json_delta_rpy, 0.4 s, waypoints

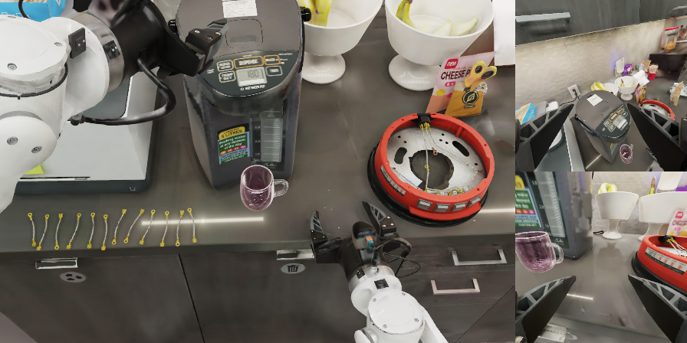R 497 -168 35, 95 12 -29, 14 -99 4, 85. L 508 70 490, 82 -48 -33, -55 -82 -18, 88. Camera 17 12 869, 57 -3 -82, -6 -100 0

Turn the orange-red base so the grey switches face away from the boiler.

{"right": {"position": {"x": 11.2, "y": -21.1, "z": 56.1}, "rotation": {"roll": -0.9, "pitch": 17.4, "yaw": -2.4}, "grip": 0.78}}
